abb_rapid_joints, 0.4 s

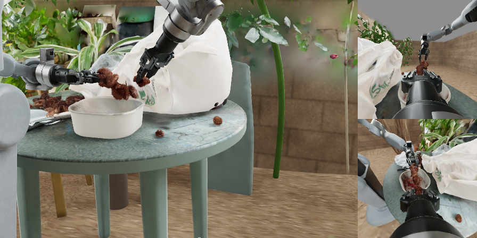R joints -11 -8 -50 113 47 -7 -47, 339 -296 173, 25 62 -74, 93 -37 0, 33. L joints 30 -59 40 -75 -50 -19 53, 385 -146 154, -14 -99 1, -99 14 1, 29. Camera -605 -702 359, 91 29 -29, 30 -95 0
T_ROB_R: MoveAbsJ [-11.0,-7.5,-50.1,112.5,46.7,-7.3,-47.3], vmax, fine, tool0;
T_ROB_R: g_MoveTo 32.7;
T_ROB_L: MoveAbsJ [29.8,-58.6,39.9,-75.1,-49.8,-18.7,53.0], vmax, fine, tool0;
T_ROB_L: g_MoveTo 28.6;

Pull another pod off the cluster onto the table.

T_ROB_R: MoveAbsJ [-15.8,-10.7,-57.9,111.8,47.0,-0.1,-37.1], vmax, fine, tool0;
T_ROB_R: g_MoveTo 0.0;
T_ROB_L: g_MoveTo 0.0;
